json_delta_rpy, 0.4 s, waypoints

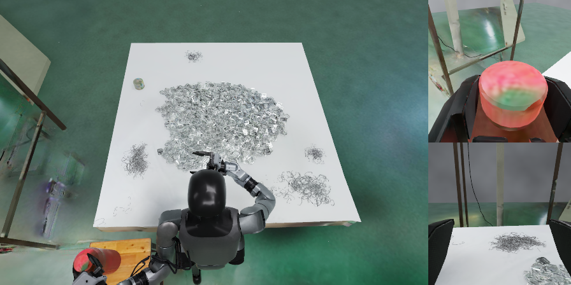R 258 75 194, 6 98 21, 100 -6 0, 82. L -128 447 181, 67 73 -14, 74 -67 6, 53. Camera -153 3 1126, 48 -1 -88, 1 -100 2

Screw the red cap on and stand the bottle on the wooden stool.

{"right": {"position": {"x": -0.1, "y": -0.7, "z": 0.3}, "rotation": {"roll": 0.3, "pitch": -0.4, "yaw": 0.2}}, "left": {"position": {"x": -5.2, "y": 7.7, "z": -59.4}, "rotation": {"roll": 6.2, "pitch": 3.7, "yaw": 0.0}, "grip": 0.15}}
